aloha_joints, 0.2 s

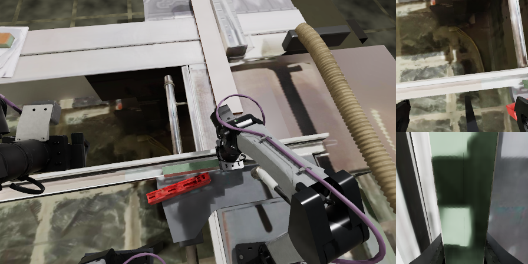R joints 20 102 69 -59 -1 104, 284 -124 40, -4 1 -100, -99 -10 4, 26. L joints 13 73 91 -79 6 11, 271 277 278, 49 1 -87, 1 -100 0, 90. Camera 94 5 708, 42 -6 -90, -7 -100 3
[0.235, 1.281, 1.587, -1.382, 0.106, 0.200, 1.00, 0.345, 1.778, 1.205, -1.035, -0.025, 1.818, 0.29]

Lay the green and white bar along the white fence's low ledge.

[0.235, 1.281, 1.587, -1.382, 0.106, 0.200, 1.00, 0.346, 1.759, 1.191, -1.010, 0.000, 1.819, 0.43]
